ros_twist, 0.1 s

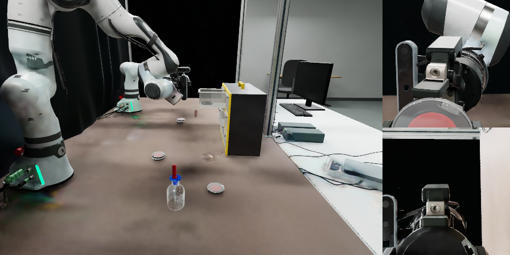R 439 -14 302, 22 97 -6, 1 -6 -100, 61. L 436 -4 301, -3 -100 4, -100 3 -1, 62. Camera 557 -1227 462, -3 95 -32, 100 4 1

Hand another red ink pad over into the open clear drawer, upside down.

right_twist: {linear: {x: -0.004, y: -0.010, z: -0.001}, angular: {x: 0.00, y: 0.00, z: 0.00}}
right_gripper: {position: 0.021}
left_twist: {linear: {x: 0.000, y: 0.000, z: 0.000}, angular: {x: 0.00, y: 0.00, z: 0.00}}
left_gripper: {position: 0.027}
